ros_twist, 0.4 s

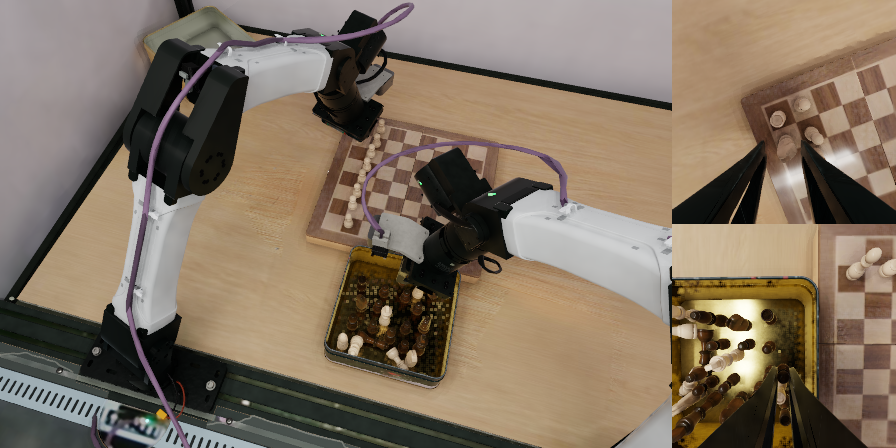R 224 -11 49, -1 39 -92, 100 -1 -1, 10. L 480 130 58, 38 -14 -92, -35 -94 0, 32. Camera -119 6 725, 51 14 -85, 27 -96 0

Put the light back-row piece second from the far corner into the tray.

right_twist: {linear: {x: 0.000, y: 0.000, z: 0.000}, angular: {x: 0.00, y: 0.00, z: 0.00}}
right_gripper: {position: 0.025}
left_twist: {linear: {x: 0.000, y: 0.000, z: 0.000}, angular: {x: 0.00, y: 0.00, z: 0.00}}
left_gripper: {position: 0.000}
